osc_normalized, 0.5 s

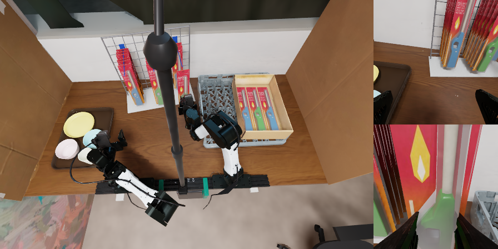R 441 -24 180, 98 18 3, 18 -98 1, 36. L 223 337 200, 99 6 -13, 7 -99 12, 91. Camera -186 -19 976, 49 -1 -87, -4 -100 -1

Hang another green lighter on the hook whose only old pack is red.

[0.081, 0.011, 0.015, 0.014, -0.008, 0.009, 1.00, 0.000, 0.000, 0.000, 0.000, 0.000, 0.000, -1.00]
